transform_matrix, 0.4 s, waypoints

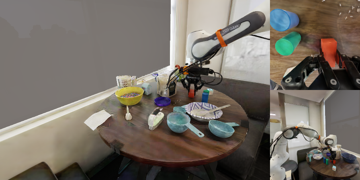R 602 -149 21, 0 0 -100, 98 22 0, 29. Camera 302 599 374, 68 -63 -38, -70 -70 -9
matrix: -0.220 0.976 -0.005 0.602 0.976 0.220 0.002 -0.149 0.003 -0.004 -1.000 0.021; gripper: 0.029

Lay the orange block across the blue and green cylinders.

matrix: -0.221 0.975 -0.006 0.582 0.975 0.221 0.005 -0.141 0.006 -0.004 -1.000 0.087; gripper: 0.000
